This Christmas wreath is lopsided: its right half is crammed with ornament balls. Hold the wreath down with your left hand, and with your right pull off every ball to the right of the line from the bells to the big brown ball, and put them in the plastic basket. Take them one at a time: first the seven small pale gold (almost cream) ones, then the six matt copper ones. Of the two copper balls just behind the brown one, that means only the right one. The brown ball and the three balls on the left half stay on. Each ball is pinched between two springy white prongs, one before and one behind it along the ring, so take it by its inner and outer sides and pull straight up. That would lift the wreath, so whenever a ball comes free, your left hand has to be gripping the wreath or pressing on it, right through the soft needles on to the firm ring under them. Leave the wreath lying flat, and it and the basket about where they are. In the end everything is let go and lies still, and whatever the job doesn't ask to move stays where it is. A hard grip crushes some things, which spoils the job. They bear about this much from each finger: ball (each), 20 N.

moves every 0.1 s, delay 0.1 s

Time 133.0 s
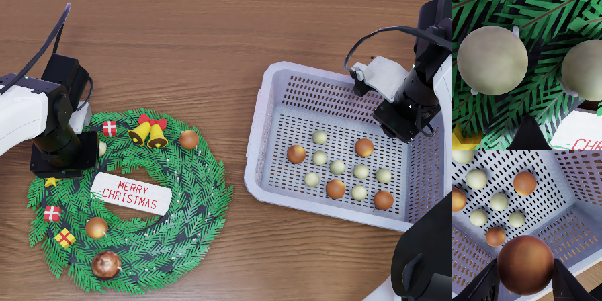C566 R591668336517598511568481571035 L460704326511599497599489504000

R529562521503472504500 L497513497
R515558519505479503500 L497513497
R508551520507485501500 L497513496
R501539519507490501500 L497513496
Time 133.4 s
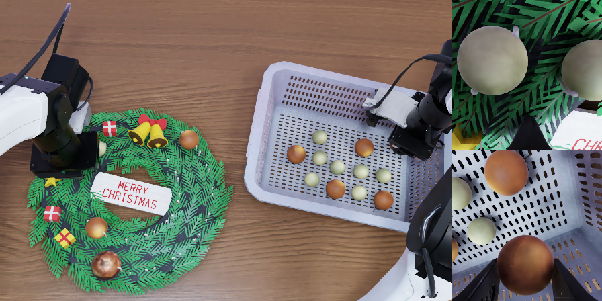C566 R602691339510599509550487586035 L460704326511599497599489504000

R500530517507494500500 L497513497
R499519514507497501500 L497513497
R497511510506498501500 L497513497
R496503507505499501500 L497513497
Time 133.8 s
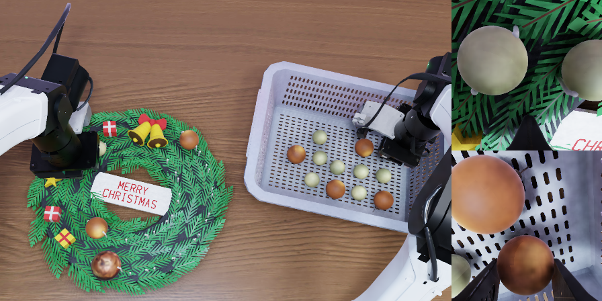C566 R604702342510599512545485588035 L460704326511599497599489504000

R495499506504499502500 L497513496
R494499503503500502500 L497513496
R493499501502500503500 L497513497
R493499500501500503500 L497513497
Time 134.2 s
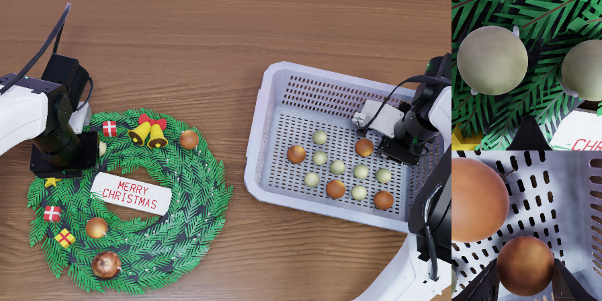C566 R604703344511598515544481588035 L460704326511599497599489504000

R493499499501500503500 L497513497
R493499499501500503500 L497513496
R493499499501500503500 L497513496
R494498499 L497513496
R495498499 L497513497
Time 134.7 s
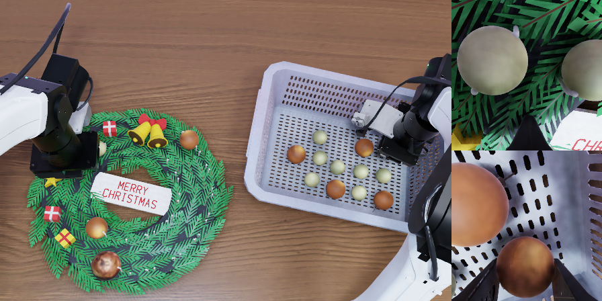C566 R604703344510598517544481588035 L460704326511599497599489504000

R496497499 L497513496
R498497498 L497513497
R499497498 L497513496
R501497498 L497513496
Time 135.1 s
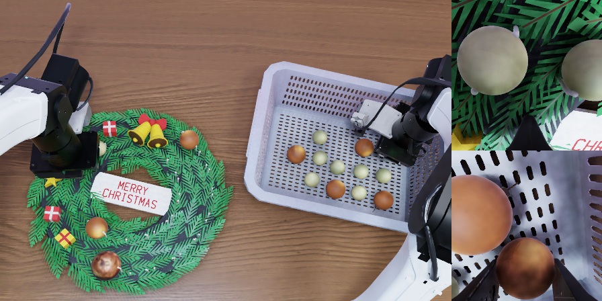C566 R603704344508598517544481588035 L460704326511599497599489504000

R501496498 L497513497
R502496499 L496513496
R502496500 L497513497
R503496502 L497513496
